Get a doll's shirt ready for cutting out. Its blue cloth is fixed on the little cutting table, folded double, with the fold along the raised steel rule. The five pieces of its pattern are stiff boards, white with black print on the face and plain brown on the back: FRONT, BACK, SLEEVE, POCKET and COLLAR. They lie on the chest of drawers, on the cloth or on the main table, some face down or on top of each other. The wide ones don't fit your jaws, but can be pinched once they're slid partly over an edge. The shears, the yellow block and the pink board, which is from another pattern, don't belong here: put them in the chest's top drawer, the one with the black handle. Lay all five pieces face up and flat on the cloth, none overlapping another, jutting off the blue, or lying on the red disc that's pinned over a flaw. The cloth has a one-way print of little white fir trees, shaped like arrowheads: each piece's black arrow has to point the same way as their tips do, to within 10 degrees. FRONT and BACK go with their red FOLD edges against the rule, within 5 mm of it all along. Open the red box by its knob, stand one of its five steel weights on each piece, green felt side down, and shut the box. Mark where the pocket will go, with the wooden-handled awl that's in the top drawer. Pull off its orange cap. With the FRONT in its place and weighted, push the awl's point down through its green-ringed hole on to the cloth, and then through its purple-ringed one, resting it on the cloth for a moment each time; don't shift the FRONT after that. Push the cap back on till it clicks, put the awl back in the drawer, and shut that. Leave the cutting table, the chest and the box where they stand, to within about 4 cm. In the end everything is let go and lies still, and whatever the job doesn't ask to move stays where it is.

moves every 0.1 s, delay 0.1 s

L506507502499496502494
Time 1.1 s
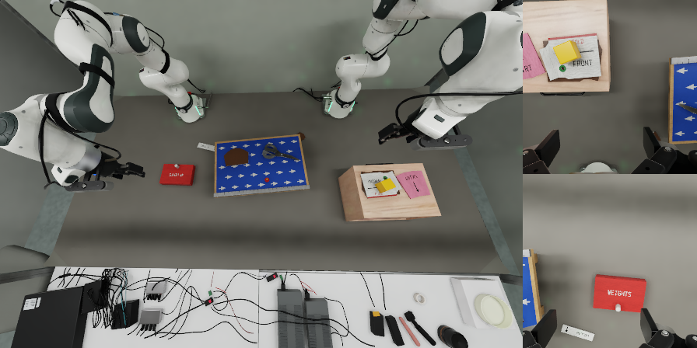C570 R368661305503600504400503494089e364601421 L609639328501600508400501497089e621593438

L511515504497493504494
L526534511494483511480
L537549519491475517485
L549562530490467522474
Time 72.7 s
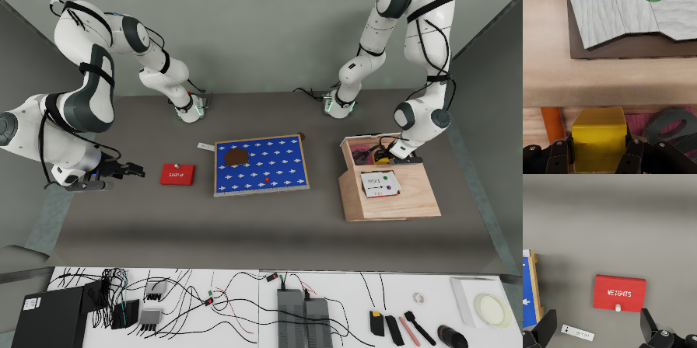C570 R368661305503600504400503494089e364601421 L652723348500600500400500497049e624592445

hold
R504503502500495500500 L501501501
R509505503500491500500 L501503501
R521513508499479499494 L501503501500500500514
R530520513499469499494 L501503501500500500511
R538526517498461499490 L501503501500500500511
R542527522497457499495 L501503501
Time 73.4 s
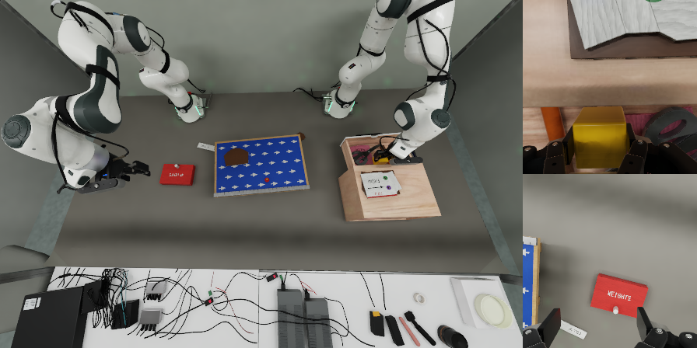C570 R374664306503600505404504474082e365601422 L652723348500600500400500497057e624592445

R542526525497455500494 L501496501
R540525527497454500500 L501490501
R539525527497454500488 L501479501
R538526526496454500489 L500469502
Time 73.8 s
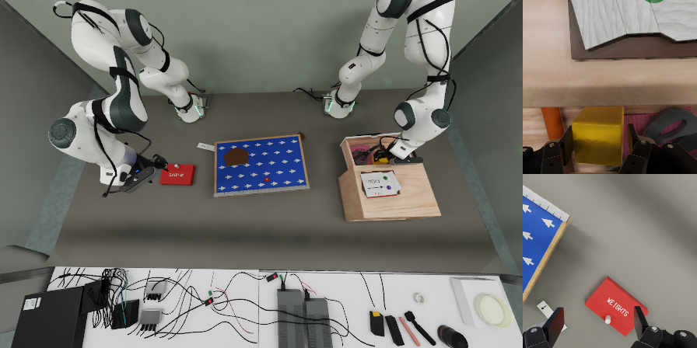C570 R388672311503600505425506434076e367600425 L652723348500600500400500497059e624592445

R537526525496454500488 L498444508
R537526524496453500500 L496422514
R537526524497453500489 L479410507
R537525524497453500491 L461408497498502501500
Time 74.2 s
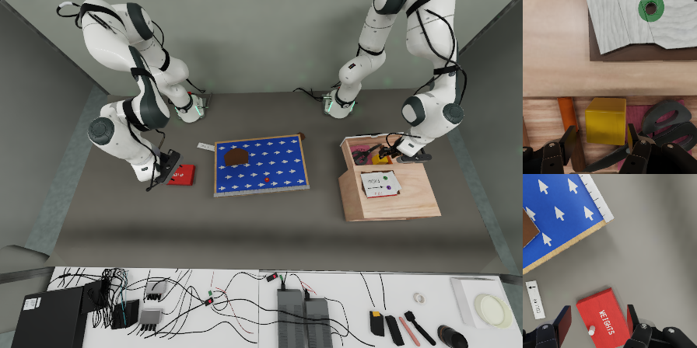C570 R401680316502600504463505407063e368598429 L654711348501600503400502495059e621591450

R537525523497454500489 L441416485497503502500
R537525523496454500500 L430427476498503504500
R537525522496454500500 L426436470498502504500
R537525522496454500500 L427441467499502505500
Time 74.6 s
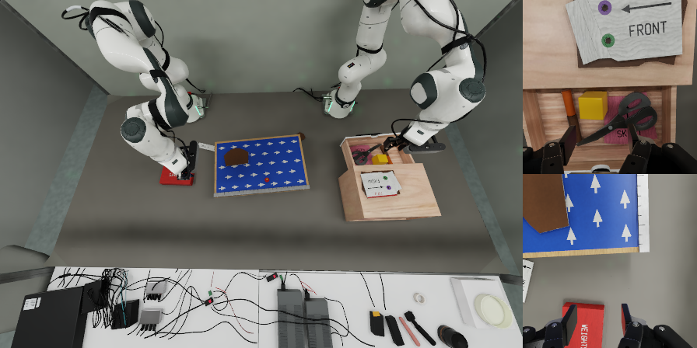C570 R414689322502600504509504401051e370598430 L641686344504600501400504498059e615591459

R537525522497454500500 L435448470500502505500
R537525521497453500500 L443455472501502506500
R538526519497453500500 L456469477501501506500
R539528517497453501500 L466480481501501506500
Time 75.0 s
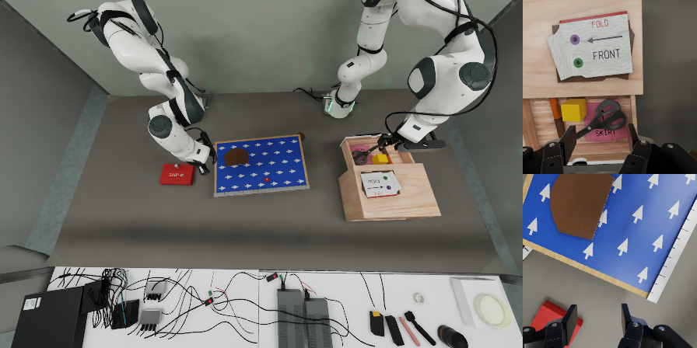C570 R427696329502600503554502416051e373598431 L625670337505600499400505499059e614591458

R540530516497454501500 L477490488502501506500
R540531515497454501500 L482496493502501505500
R541531515498454500500 L485498496501501505500
R541531514498453500500 L486498498501501504500
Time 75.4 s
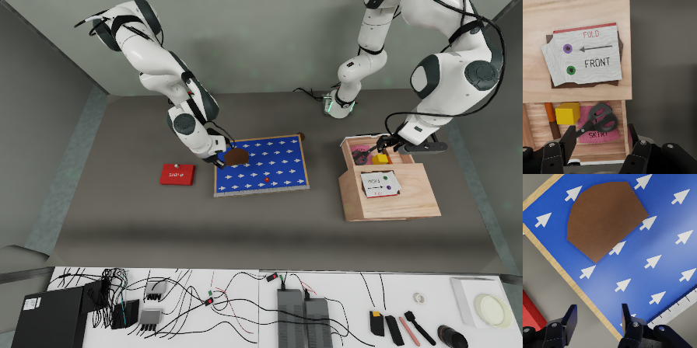C570 R440703334501600502586500449051e376599429 L622666334503600500400503499059e615591454

R540533514498454501500 L486497499501501504500
R541535513497454501500 L486497499501501504500
R534541510498462501500 L486497499500501504500
R526546507498470500500 L489499499500501503500
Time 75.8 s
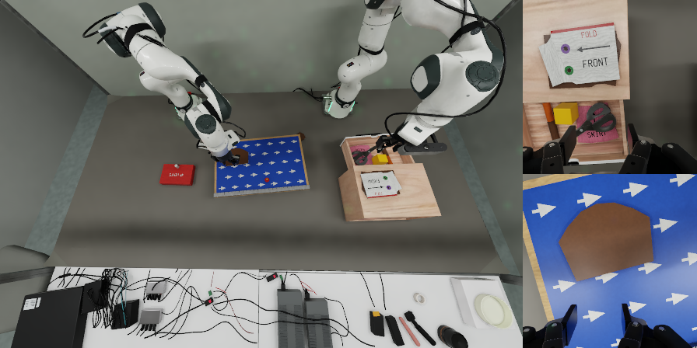C570 R452712340500600502600500493051e380602426 L620666333502600500400502499059e616591454

R514540502499482500500 L493500499
R506532499499490500500 L497501500
R501518498498494500500
R500508498498496500500
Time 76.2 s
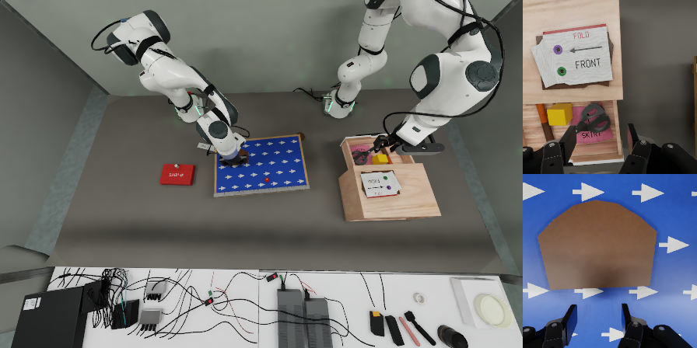C570 R457724341500600502599500511051e384605421 L618666333500600500400500500059e616591453

R499502499498497500500
hold
hold
hold
hold
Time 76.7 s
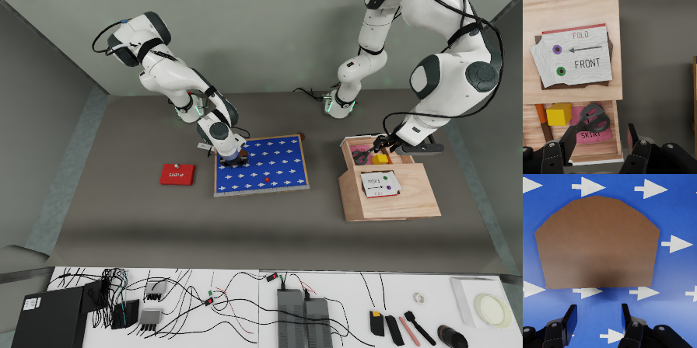C570 R457725341500600501599500512051e384606421 L618666333500600500400500500059e616591453

R499501502
R499500502
R499499502
R499498501
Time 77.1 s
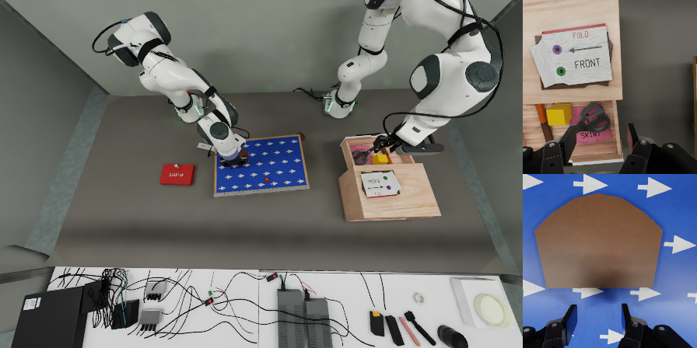C570 R457725341500600500599500514051e384606421 L618666333500600500400500500059e616591453

R499498501
R499498501
R499498501
hold
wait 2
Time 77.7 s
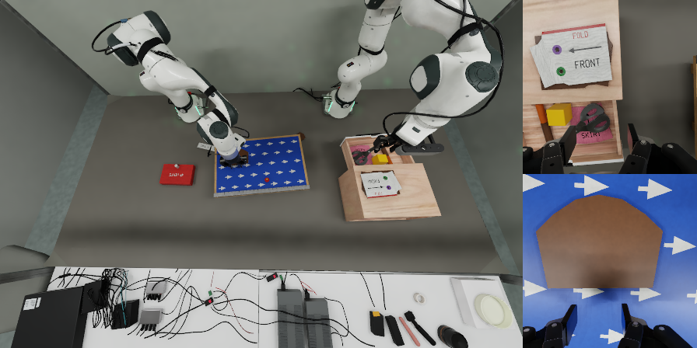C570 R457725341500600500599500514051e384605421 L618666333500600500400500500059e616591453

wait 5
R501504500
R501508501
R501512501
R502514501
R502513499
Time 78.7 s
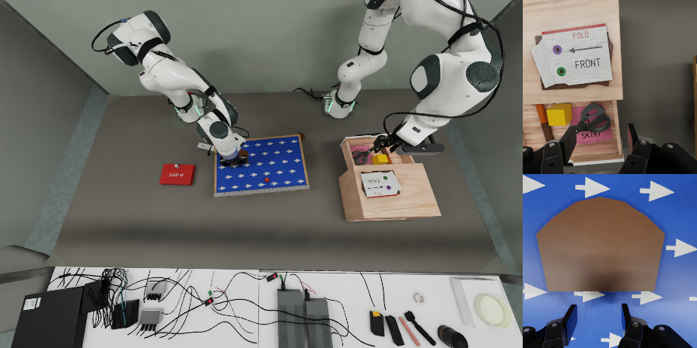C570 R457726342500600500599500514051e384605421 L618666333500600500400500500059e616591453

R503512498
R503511497
R504511496
R504511496
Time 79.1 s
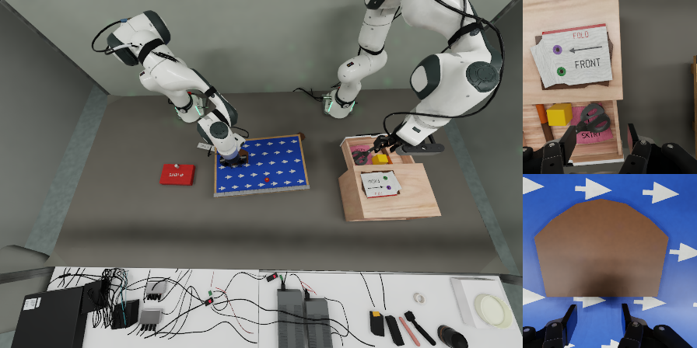C570 R456728343500600500599500514051e384605421 L618666333500600500400500500059e616591453

R504511495
R504511495
R504511495
R504511495
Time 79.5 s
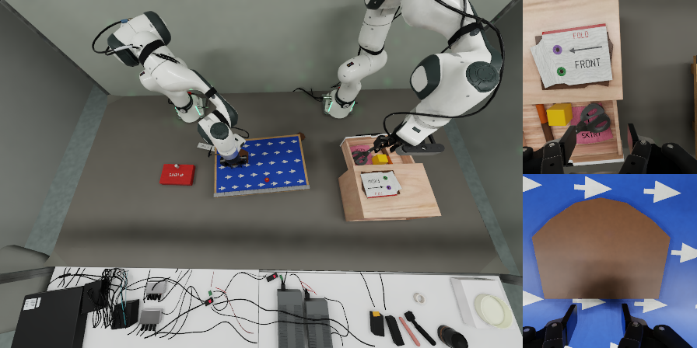C570 R456729343500600500599500514051e384606421 L618666333500600500400500500059e616591453

R504511495
R503510496
R503509496
R503508496
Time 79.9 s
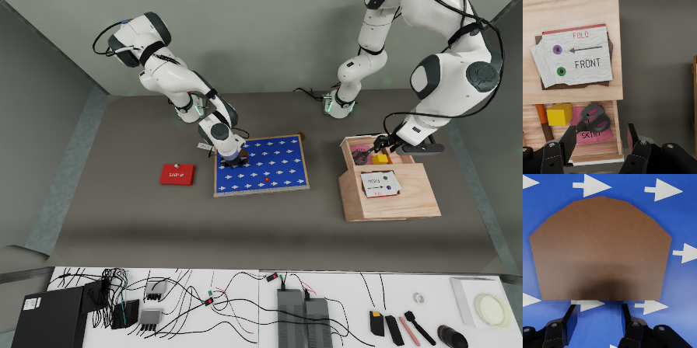C570 R456730343500600500599500515051e385606420 L618666333500600500400500500059e616591453

R503507495
R503506495
R503506495
R503504496
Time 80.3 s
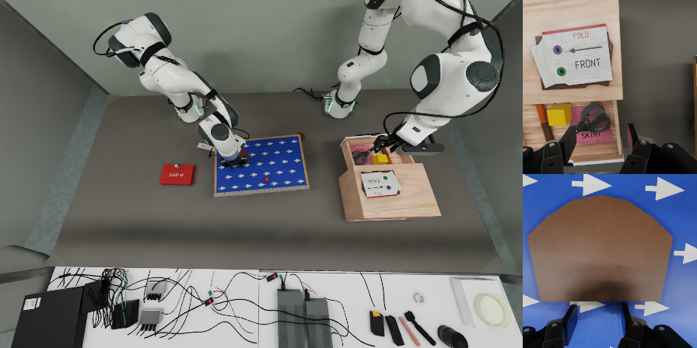C570 R456731342500600500599500515051e385606420 L618666333500600500400500500059e616591453

R503503496
R502502499
R501502503
R500501510
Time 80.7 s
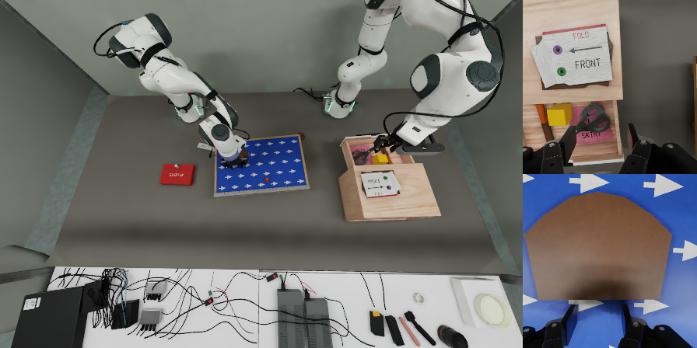C570 R457731342500600500599500514052e385607420 L618666333500600500400500500059e616591453

R499501517
R498501523
R496500530
R495500535
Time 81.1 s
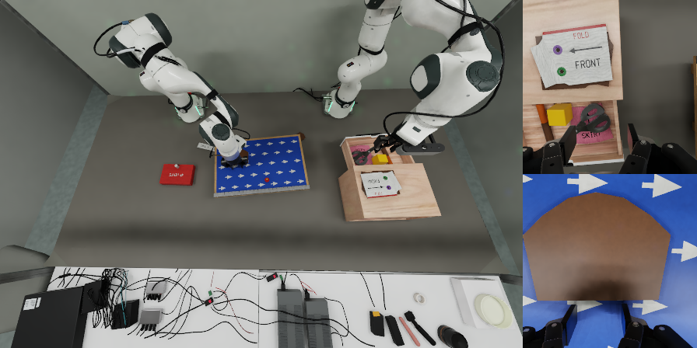C570 R457731342500600499599500514052e385606420 L618666333500600500400500500059e616591453

R493500540
R491499543
R490499544
R489500544
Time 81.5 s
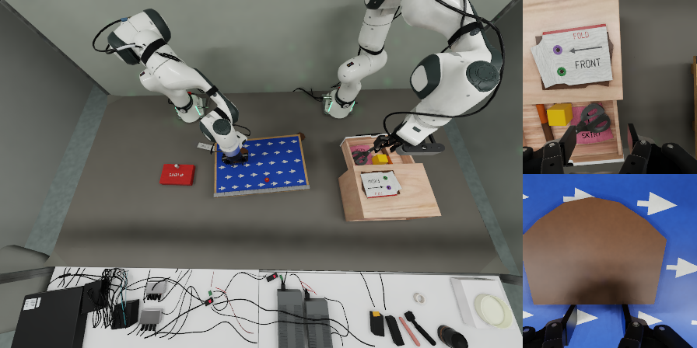C570 R458731347500600498599500514052e384605423 L618666333500600500400500500059e616591453

R488498543
R488500543
R488498543
R489500537
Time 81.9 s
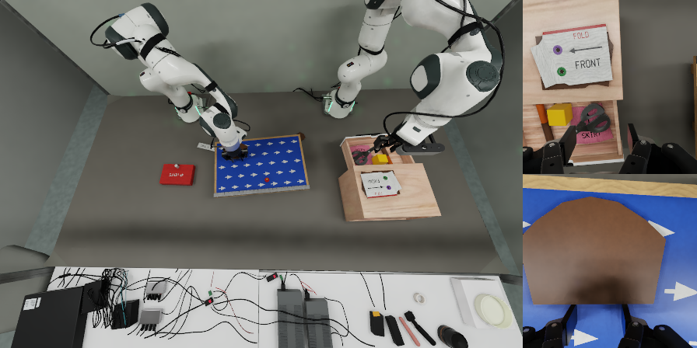C570 R457731354500600498599500514052e383603427 L618666333500600500400500500059e616591453

R490502536503501500500
R490500533503501500500
R490501535503501500500e491490519
R489501537503501500500
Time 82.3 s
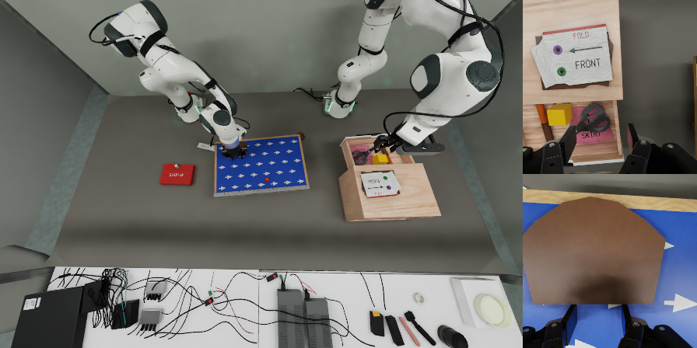C570 R456731357500600497599501515052e382601429 L618666333500600500400500500059e616591453

R489501538503501500500
R490500536503501500500
R490498534503501500500
R491500530504501500500
